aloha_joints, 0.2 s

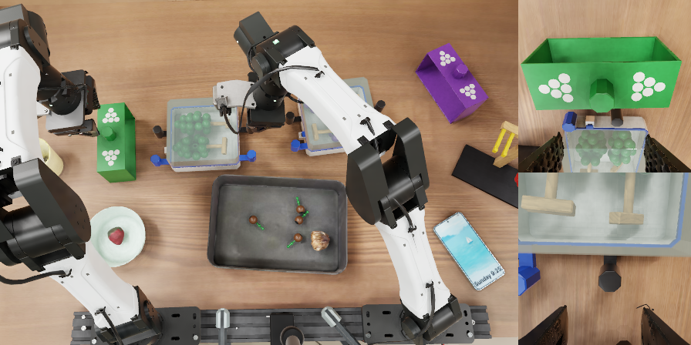R joints 32 138 124 -70 -12 -60, 402 40 86, -3 23 -97, 100 4 -2, 43. L joints 16 115 104 -79 8 -76, 370 343 162, 3 -14 -99, 100 7 2, 54. Camera 28 34 902, 30 0 -95, -2 -100 -1
[0.280, 2.000, 1.808, -1.384, 0.140, -1.331, 0.56, 0.555, 2.406, 2.162, -1.220, -0.205, -1.045, 0.45]

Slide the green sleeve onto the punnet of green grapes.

[0.285, 2.042, 1.831, -1.396, 0.155, -1.337, 0.56, 0.555, 2.416, 2.173, -1.213, -0.216, -1.047, 0.46]
